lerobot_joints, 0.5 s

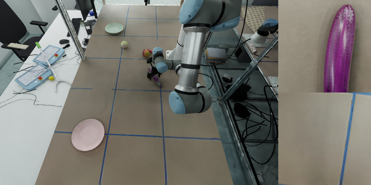R joints 82 -109 115 -93 135 1, 352 -745 211, -6 1 -100, 12 -99 -2, 87. L joints -18 -98 -113 -103 -103 -15, 258 272 20, -1 0 -100, -89 -45 1, 88. Camera 369 1114 1016, 2 -56 -83, -100 -3 0
{"right_j1.pos": 82.5, "right_j2.pos": -108.7, "right_j3.pos": 115.1, "right_j4.pos": -92.7, "right_j5.pos": 135.4, "right_j6.pos": 0.7, "right_grip.pos": 100, "left_j1.pos": -18.0, "left_j2.pos": -97.9, "left_j3.pos": -113.4, "left_j4.pos": -102.9, "left_j5.pos": -102.7, "left_j6.pos": -15.0, "left_grip.pos": 100}

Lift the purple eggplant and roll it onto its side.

{"right_j1.pos": 80.6, "right_j2.pos": -109.1, "right_j3.pos": 116.8, "right_j4.pos": -92.0, "right_j5.pos": 135.3, "right_j6.pos": 3.4, "right_grip.pos": 100, "left_j1.pos": -17.0, "left_j2.pos": -97.7, "left_j3.pos": -113.7, "left_j4.pos": -103.1, "left_j5.pos": -101.6, "left_j6.pos": -16.8, "left_grip.pos": 54}
